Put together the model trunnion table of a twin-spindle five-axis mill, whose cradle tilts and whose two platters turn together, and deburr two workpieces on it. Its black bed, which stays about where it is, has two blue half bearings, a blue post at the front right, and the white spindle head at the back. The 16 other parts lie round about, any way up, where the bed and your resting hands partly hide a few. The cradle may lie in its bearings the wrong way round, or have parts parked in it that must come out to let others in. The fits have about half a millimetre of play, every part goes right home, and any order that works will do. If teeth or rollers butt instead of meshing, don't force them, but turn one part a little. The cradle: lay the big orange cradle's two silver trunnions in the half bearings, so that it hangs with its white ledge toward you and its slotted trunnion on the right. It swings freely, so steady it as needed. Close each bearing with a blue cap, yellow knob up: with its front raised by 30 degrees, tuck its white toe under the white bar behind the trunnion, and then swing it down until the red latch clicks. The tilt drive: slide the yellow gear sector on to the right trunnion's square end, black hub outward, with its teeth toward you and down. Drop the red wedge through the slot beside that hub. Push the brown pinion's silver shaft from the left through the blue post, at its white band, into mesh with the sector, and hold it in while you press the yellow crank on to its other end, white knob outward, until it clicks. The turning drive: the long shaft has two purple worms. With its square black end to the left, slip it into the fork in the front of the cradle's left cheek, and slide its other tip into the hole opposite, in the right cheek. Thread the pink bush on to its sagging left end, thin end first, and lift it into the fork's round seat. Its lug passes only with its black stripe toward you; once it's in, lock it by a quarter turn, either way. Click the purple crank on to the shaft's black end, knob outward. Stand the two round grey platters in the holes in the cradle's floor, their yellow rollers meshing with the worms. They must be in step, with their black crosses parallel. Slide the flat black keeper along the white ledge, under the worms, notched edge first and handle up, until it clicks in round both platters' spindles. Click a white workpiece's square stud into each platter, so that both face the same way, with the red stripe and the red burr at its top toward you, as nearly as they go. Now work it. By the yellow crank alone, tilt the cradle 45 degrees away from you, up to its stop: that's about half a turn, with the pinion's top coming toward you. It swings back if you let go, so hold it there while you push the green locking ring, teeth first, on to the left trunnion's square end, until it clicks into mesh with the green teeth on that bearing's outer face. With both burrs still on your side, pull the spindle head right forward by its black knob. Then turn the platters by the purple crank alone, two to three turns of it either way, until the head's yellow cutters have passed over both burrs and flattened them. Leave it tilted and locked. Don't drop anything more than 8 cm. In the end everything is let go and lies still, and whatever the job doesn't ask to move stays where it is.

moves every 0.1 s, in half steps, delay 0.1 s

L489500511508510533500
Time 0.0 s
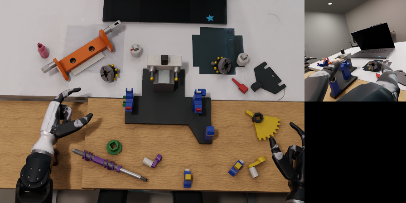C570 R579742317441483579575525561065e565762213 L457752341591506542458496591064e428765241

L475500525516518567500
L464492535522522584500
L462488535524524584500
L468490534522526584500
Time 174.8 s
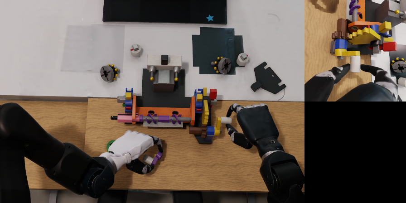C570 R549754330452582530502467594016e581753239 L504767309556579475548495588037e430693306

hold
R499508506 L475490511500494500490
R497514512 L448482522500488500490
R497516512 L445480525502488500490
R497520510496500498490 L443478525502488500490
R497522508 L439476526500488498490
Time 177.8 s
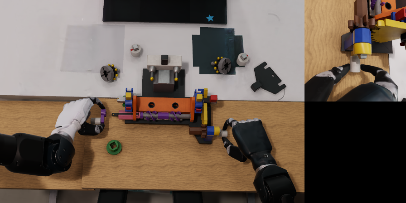C570 R549769325452583530502467594016e579757230 L469766337561579507499492600037e407692298

L504502500
hold
hold
hold
hold
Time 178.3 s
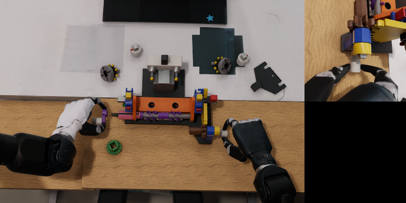C570 R549769325452583530502467594016e579757230 L469766337562578506499492600037e407693298

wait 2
L504500498498500500490
L509498493494502503490
L513494492492502503490
L512492497
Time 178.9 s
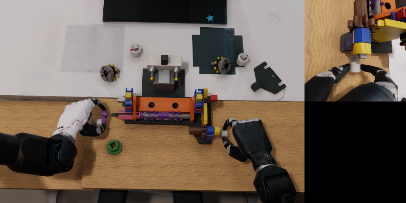C570 R549769325452583530502467594016e579757230 L469767336560580505498495600037e408693298

L510492499
L506496497
L504498498
L504498500
L504498500
hold
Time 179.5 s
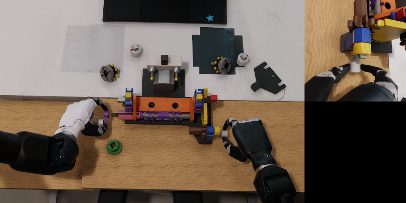C570 R549769325452583530502467594016e579757230 L470766336560580504499496600037e409692299

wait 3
L504498500
L508498499502502500490
L508498501
L508500501
L508500503
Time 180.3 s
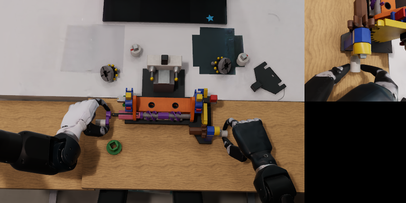C570 R549769325452583530502467594016e579757230 L472766336560580503500496600037e410691299

L510498503e521492510
L508498503e519490508
L506496503
hold
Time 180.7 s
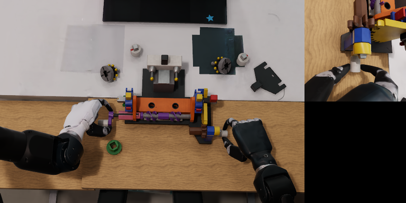C570 R549769325452583530502467594016e579757230 L473766336560580502501496600037e412691300

hold
hold
hold
hold
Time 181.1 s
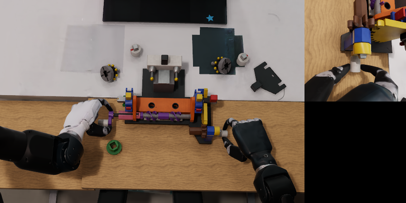C570 R549769325452583530502467594016e579757230 L473766336560580503501496600037e412690300

L508498499498500500490
L516498498
L514496500
L516496498498502500490
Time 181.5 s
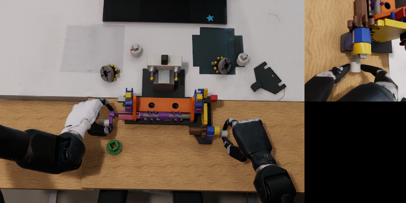C570 R549769325452583530502467594016e579757230 L475766336560580503500497600037e414690301

L512496499e517488508
L514496498e519488508
L516494498
L516494498500502498490
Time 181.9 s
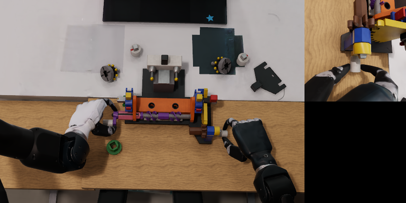C570 R549769325452583530502467594016e579757230 L477765336560580502500498600037e416689302

L516494496
L514496498
L514496498
L514494498
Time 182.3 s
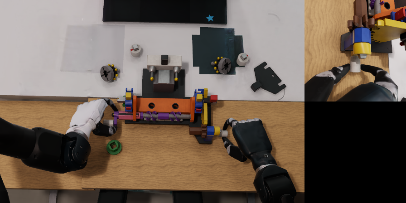C570 R549769325452583530502467594016e579757230 L477765336559581502499498600037e417689302

L514494496
L512494499
L514494496
L514494498
L512494499
L508496499500502500490
L502500500500500502490
R500500500500500500523
R500500500500500500523
R500500500500500500515 L504498498
R500500500500500500505 L504498498
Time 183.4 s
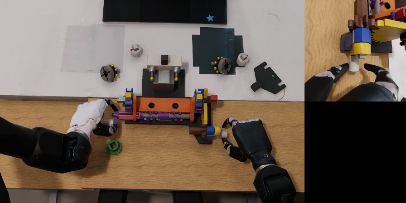C570 R549769325452583530502467594028e579757230 L477766336559581502499498600037e417689302

hold
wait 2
R511482491
R522464481
R525442489501506508531
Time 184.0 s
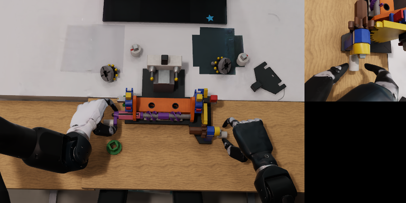C570 R550767324452582531503466594029e579756230 L477766336558581502499498600037e417689302

R522430501500512514531
R514450549500514518516
R510470596502514518505 Le510490503
R507488626502514520500 Le511490505
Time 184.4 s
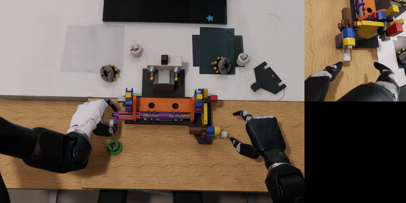C570 R555758328448578534514468594056e580755234 L477765336558581502499498600037e418688303

R500492633504510520500
R498504633504508516500
R498514633501506512500
R493518626501504510500
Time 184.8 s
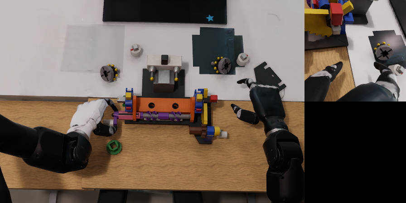C570 R558762352443572540526470592056e575749252 L477765336558581502499498600037e419687303

R490518620501504508500
R476516584
R466512552
R471500528
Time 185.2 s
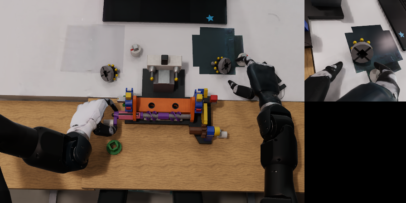C570 R558768370442570542531471591056e571739269 L477765336558581502499498600037e419687303

R481496512
R491490507
R494494503
R494496501
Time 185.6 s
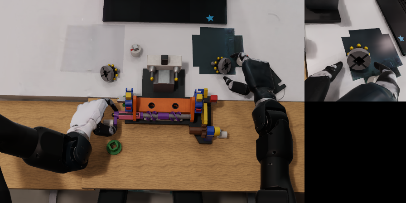C570 R555768372442570542530471591056e568736273 L477765336558581502499498600037e419687303

R494494503
R494496501
R496496500
hold
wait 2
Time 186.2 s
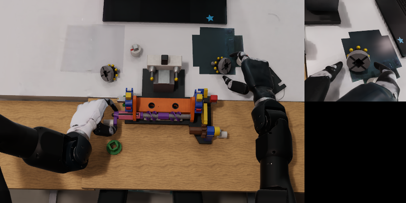C570 R555768372441569542530470591056e568736273 L477765336558581502499498600037e419687303

R495508505
R487516508
R487512510
R487504512
R495496511502500502467
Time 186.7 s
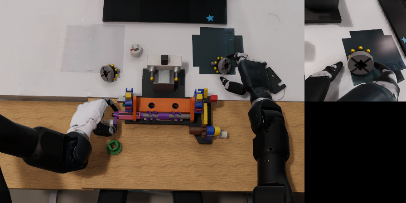C570 R553771373441570541530471591056e567734275 L477765336558581502499498600037e419687303

R497496506502500502467
R500496504500500500485
R500496502500500500488
R500496502500500500487
